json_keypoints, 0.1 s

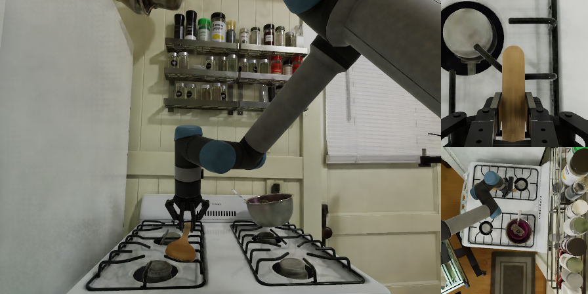R 635 314 47, 29 -10 -95, -32 -95 0, 20. Camera -52 502 229, 92 -39 8, -39 -92 2
{"arm": {"points": [600.1, 325.5, 161.1, 641.2, 332.9, 46.9, 628.4, 295.0, 46.8]}}

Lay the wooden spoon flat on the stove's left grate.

{"arm": {"points": [600.2, 325.0, 154.2, 638.1, 323.2, 39.9, 631.6, 303.9, 39.9]}}
